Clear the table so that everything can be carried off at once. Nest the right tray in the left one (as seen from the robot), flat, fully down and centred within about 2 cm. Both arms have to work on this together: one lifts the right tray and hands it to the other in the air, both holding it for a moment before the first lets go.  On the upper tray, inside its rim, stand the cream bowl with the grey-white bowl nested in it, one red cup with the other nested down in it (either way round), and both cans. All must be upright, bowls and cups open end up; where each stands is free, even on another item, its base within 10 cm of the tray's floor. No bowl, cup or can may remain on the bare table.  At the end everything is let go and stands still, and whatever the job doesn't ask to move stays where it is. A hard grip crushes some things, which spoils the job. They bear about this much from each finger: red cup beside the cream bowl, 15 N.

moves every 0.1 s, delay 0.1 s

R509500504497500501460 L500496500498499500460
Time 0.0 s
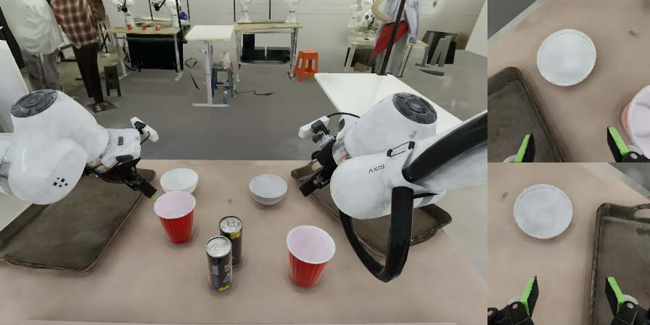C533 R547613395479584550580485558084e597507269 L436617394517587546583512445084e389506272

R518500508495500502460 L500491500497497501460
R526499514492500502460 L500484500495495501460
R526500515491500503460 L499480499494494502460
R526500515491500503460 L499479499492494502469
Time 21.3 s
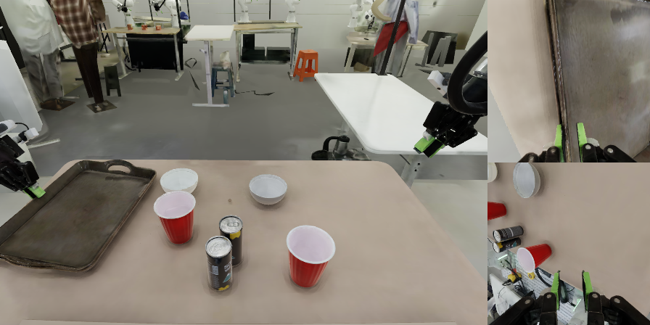C533 R602581386447584491583554514029e605508279 L355631403548588493587452487020e378519315

L495491500500500501506
L489481500
L499476502499497501500
L513481502499494502500
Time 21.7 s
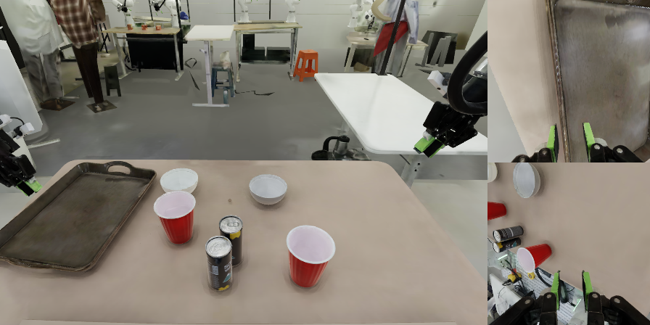C533 R602581386447584491583554514029e605508279 L353625404547588493587452488031e378518314

L529494503499492504500
L533500502499491504500
L533503501499491504500
L533502502500491504500
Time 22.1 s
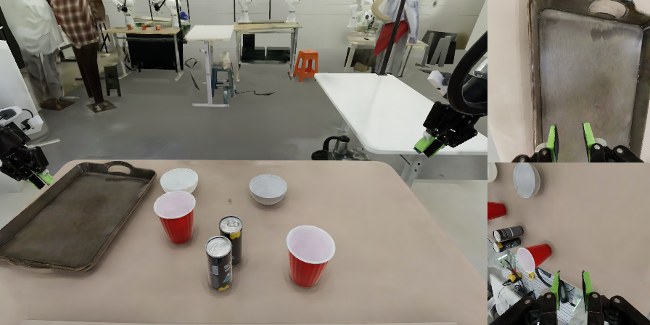C533 R602581386447584491583554514029e605508279 L365622405545589497589455499031e381514307

L533502502500491504500
L533502501499491504500
L532502502499491504500
L533501502500491504500
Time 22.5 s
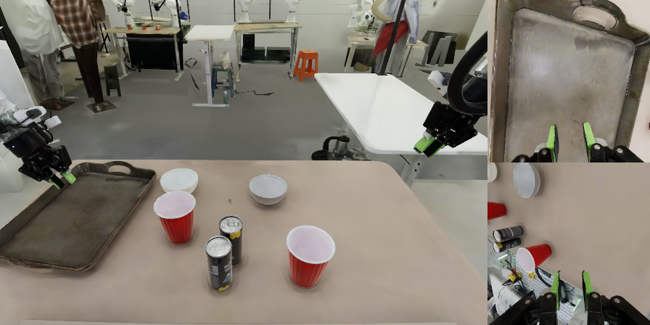C533 R602581386447584491583554514029e605508279 L379622406541591501590459512031e385511301

L533501501500491504500
L532501501500491504500
L532501503499491504500
L532502502499491504500
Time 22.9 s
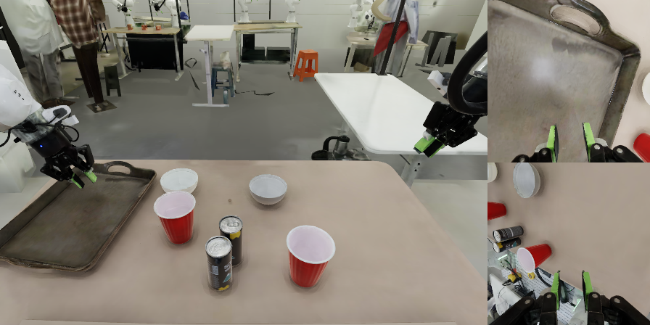C533 R602581386447584491583554514029e605508279 L393622407537593506590463524031e387510297

L532502502500491504500
L533501502500491504500
L533500502500491504500
L532500503500491504500
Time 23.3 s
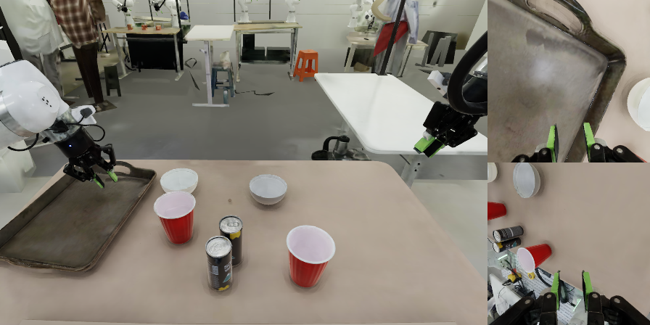C533 R602581386447584491583554514029e605508279 L408622409532594509587467536031e390509295

L532501502500491503500
L532502502500491503500
L532501503500491504500
L531501503500492504500
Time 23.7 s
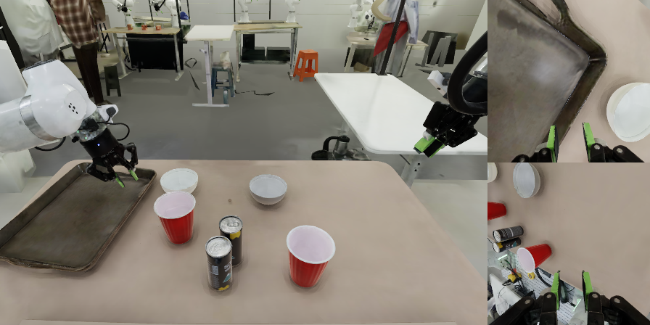C533 R602581386447584491583554514029e605508279 L422622409527596512583471548031e392509295

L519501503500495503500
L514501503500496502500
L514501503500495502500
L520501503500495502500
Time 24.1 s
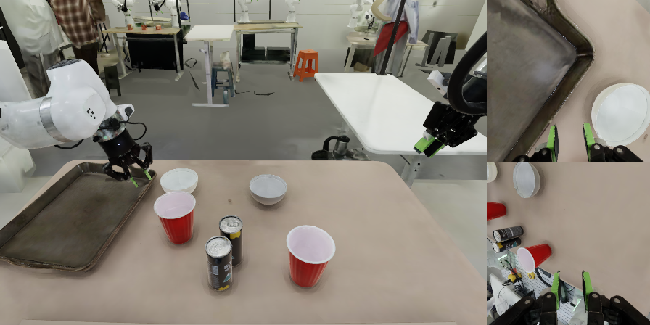C533 R602581386447584491583554514029e605508279 L430622410523596513579474555031e395510296

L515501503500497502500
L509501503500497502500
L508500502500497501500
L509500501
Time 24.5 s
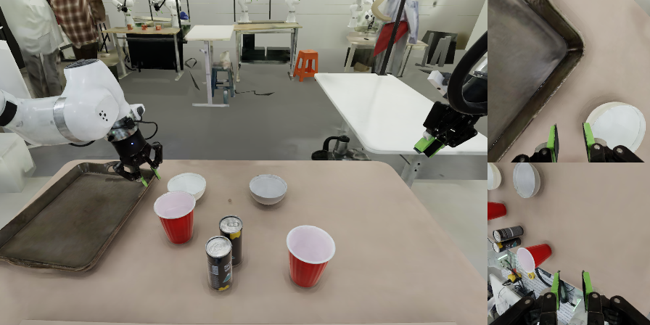C533 R602581386447584491583554514029e605508279 L436622411520597514576476560031e396510297

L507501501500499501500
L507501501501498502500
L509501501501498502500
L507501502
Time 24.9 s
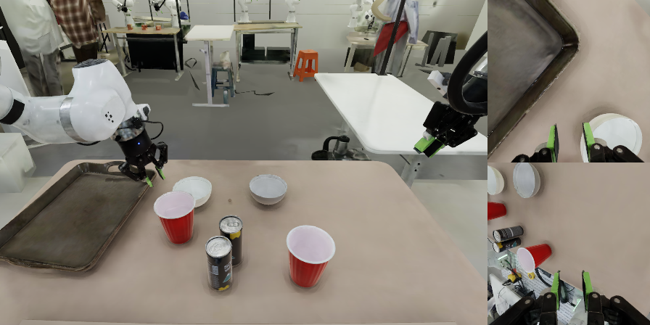C533 R602581386447584491583554514029e605508279 L440622411519597514575477562031e397510298

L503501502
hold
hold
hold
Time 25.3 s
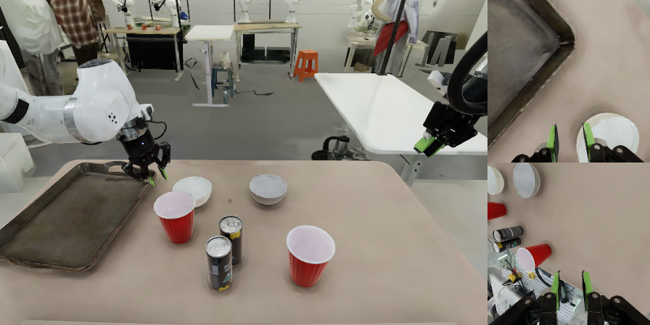C533 R602581386447584491583554514029e605508279 L441622411518597514575477562031e398510298

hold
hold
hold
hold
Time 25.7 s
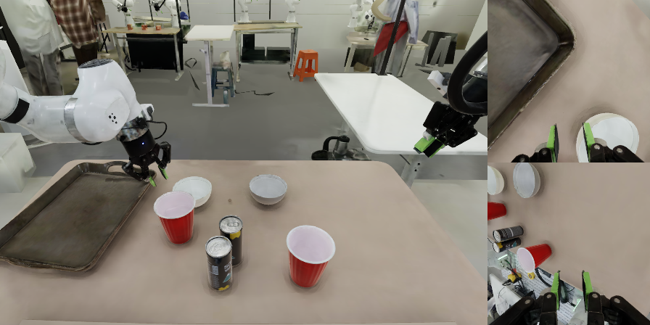C533 R602581386447584491583554514029e605508279 L441622411518597515575477562031e398510298

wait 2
L505496495500502500500
L510492490500505500500
L514494486499507500500
L512498486499506500500
L510502490500505500500
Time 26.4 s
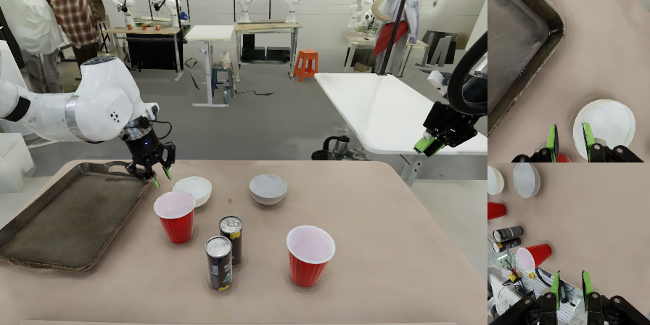C533 R602581386447584491583554514029e605508279 L445620407519597513579477556031e398510296

L509501492500504499500
L506500493500503499500
L505501494500503499500
L505501494
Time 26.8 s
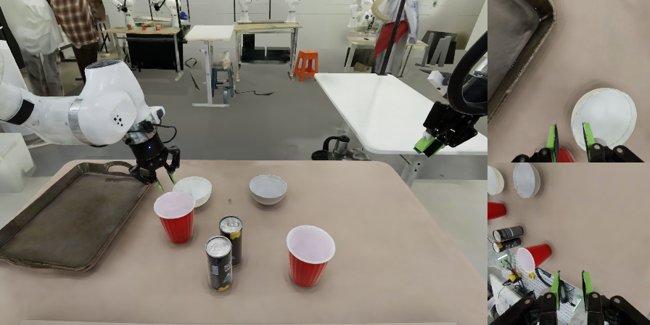C533 R602581386447584491583554514029e605508279 L449621405519597512582477552031e398510295

L506501495500502500500
L505502495500503500500
L505501495
L502501497
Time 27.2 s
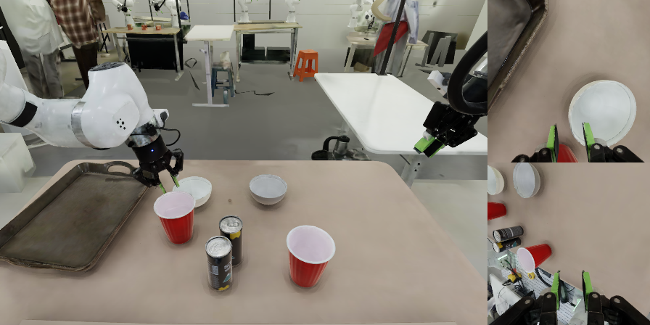C533 R602581386447584491583554514029e605508279 L451622403520597512584477549031e398510295

hold
hold
hold
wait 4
L501506500
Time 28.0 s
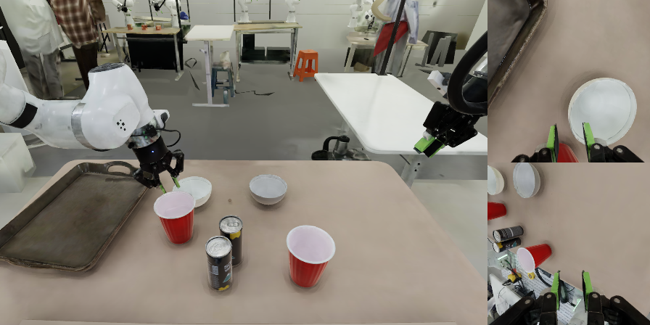C533 R602581386447584491583554514029e605508279 L451622402520597512584477549031e398510295

L502512501
L503514503
L503512504
L502507502
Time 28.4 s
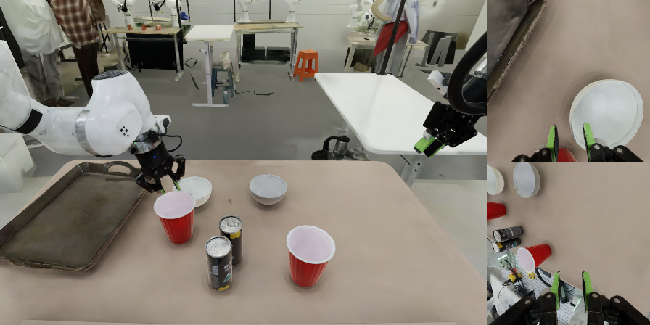C533 R602581386447584491583554514029e605508279 L452626402520597512584477549031e399510297

L502507502
L503508502
L503509503
L502506502
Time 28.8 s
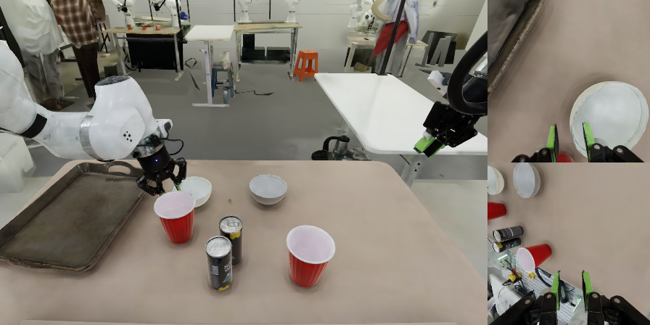C533 R602581386447584491583554514029e605508279 L452629402520597512584477549031e400511298

L501503502500501500469
L501501502500501500469
L501501502500500500473
L500501501500500500483
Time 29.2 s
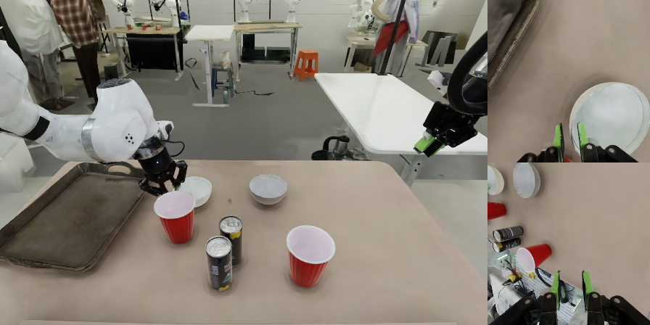C533 R602581386447584491583554514029e605508279 L453630403520597512585477548013e401511299

L500501501500500500493
hold
hold
L498490501
L495479502
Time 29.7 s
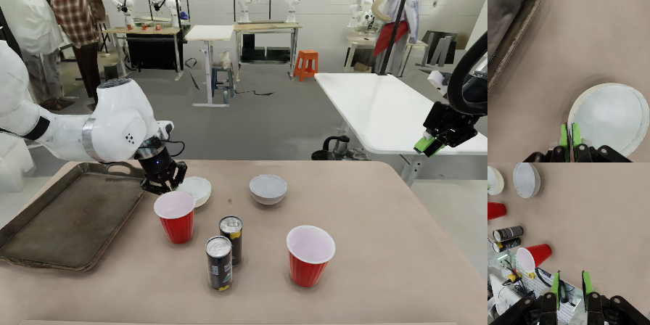C533 R602581386447584491583554514029e605508279 L453630403520597512584477548004e400511299

L483467503
L473464504
L469470504
L473476504
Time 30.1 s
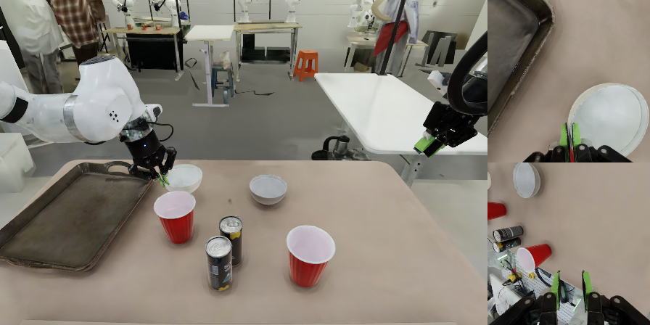C533 R602581386447584491583554514029e605508279 L445618405520597512584477548004e397509294

L473482505
L469485506
L467492506
L467496505
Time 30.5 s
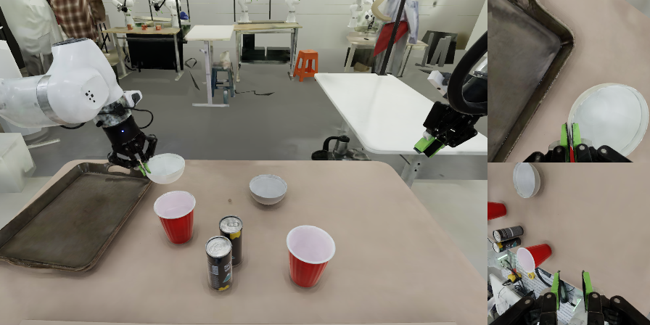C533 R602581386447584491583554514029e605508279 L433612407520597512584477548004e393508290

L468501505
L467503506
L468505506
L468506506
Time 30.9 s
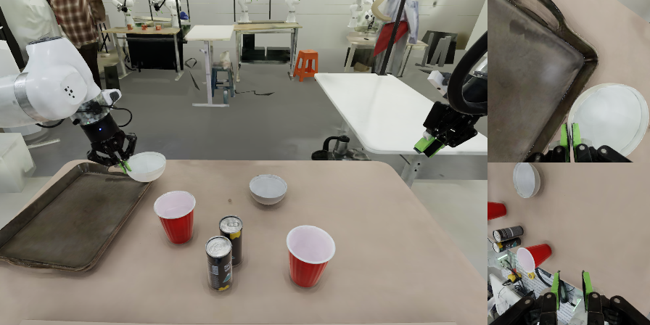C533 R602581386447584491583554514029e605508279 L419612410520597511585477548004e391508291

L469506506
L470505507
L482503505
L485502504
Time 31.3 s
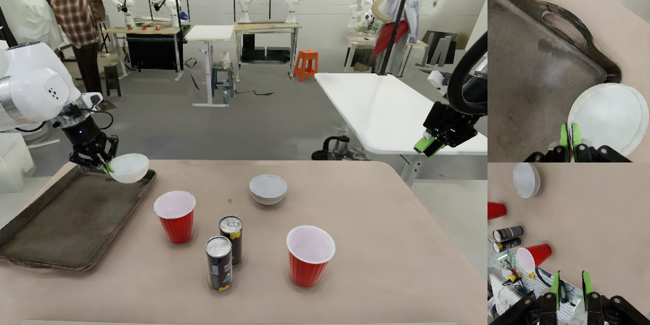C533 R602581386447584491583554514029e605508279 L406615412520597512584477548004e390509293

L486502503
L481503504
L487503503
L492501503
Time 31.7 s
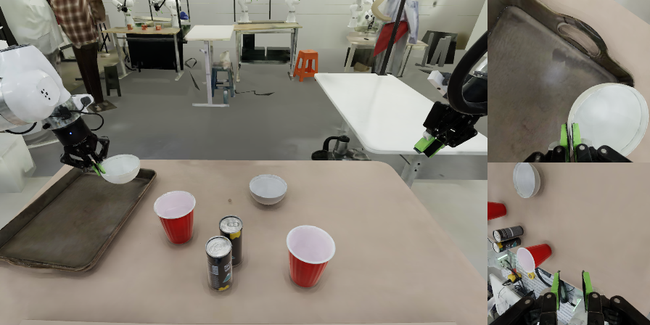C533 R602581386447584491583554514029e605508279 L399617413520597511585477548004e389509295

L492501502
L491500502
L493500502
L494500502
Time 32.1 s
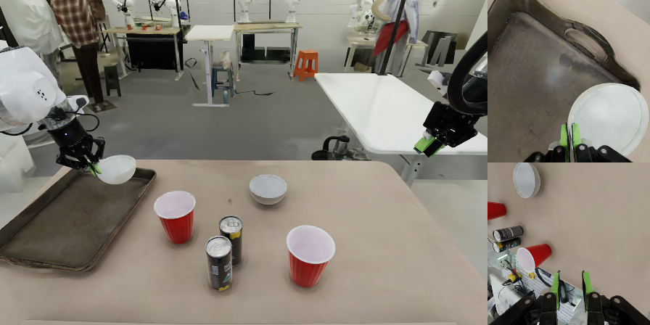C533 R602581386447584491583554514029e605508279 L396618414520597512585477548004e389509296

L494501502
L494501501
L497499501
L499498501
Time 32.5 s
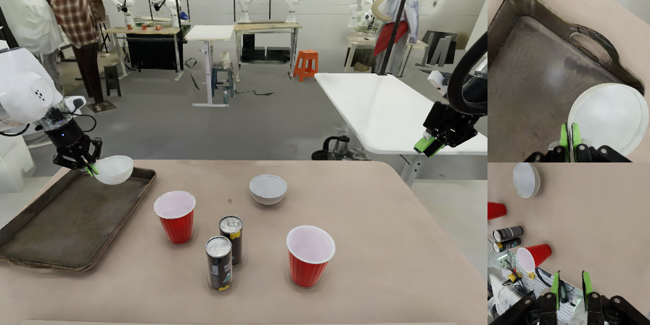C533 R602581386447584491583554514029e605508279 L393619414520597511585477548004e389510297

L500498501
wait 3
L501507500
L501516499
L502522500501499499496
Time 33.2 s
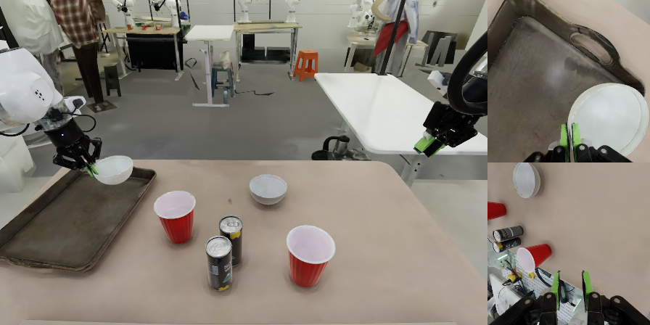C533 R602581386447584491583554514029e605508279 L393620414520597511585477548004e389510297

L502520501
L502512500
L501508500
L501503501501500499526
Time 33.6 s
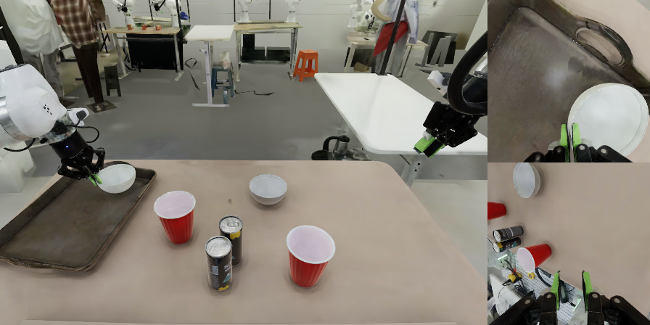C533 R602581386447584491583554514029e605508279 L394627414521597512584476549004e390511300

L500502501501500500526
L500501500500500500524
L500501499500500500515
L498490498500500500505
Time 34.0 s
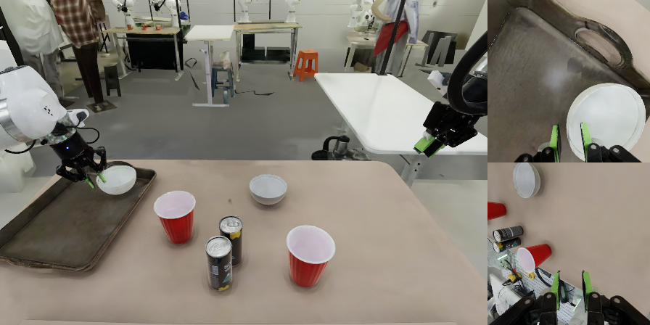C533 R602581386447584491583554514029e605508279 L394628415522597512584475549028e390511300

L496479497
L504467489
L513464483
L521470481499500501500
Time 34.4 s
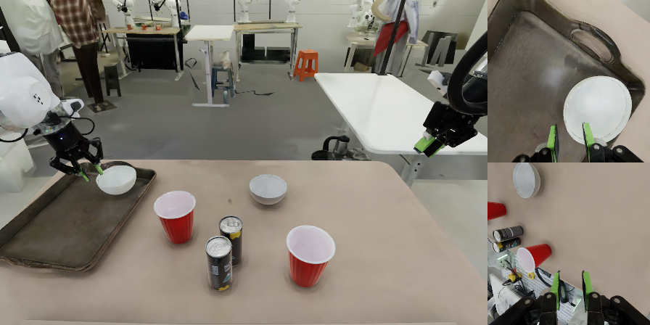C533 R602581386447584491583554514029e605508279 L395618412522597513584474548030e388509295

L521476481
L521483482
L522485481500500502500
L523490479
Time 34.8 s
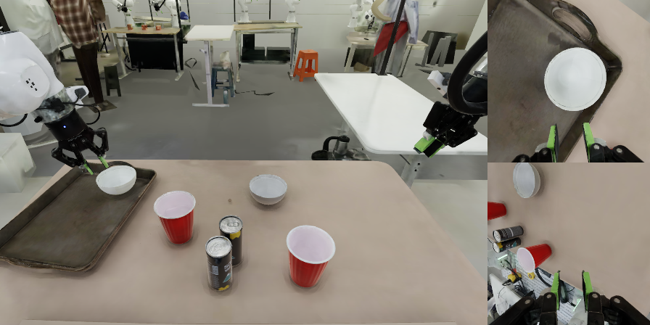C533 R602581386447584491583554514029e605508279 L404608405522597512584475548030e387507284

L524493479
L525496479
L525496480
L525498479499500501500
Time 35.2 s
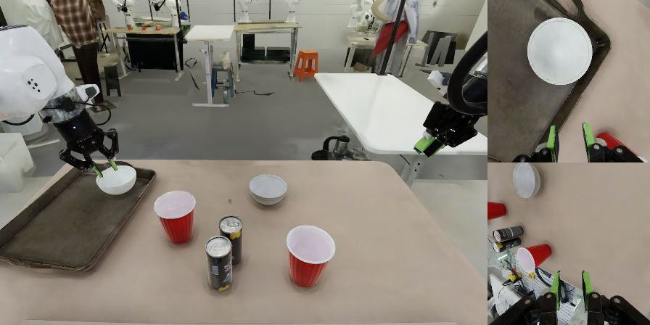C533 R602581386447584491583554514029e605508279 L415605397521597512584476548030e387506276

L525500479
L525501479
L525501480
L524501480501499501500
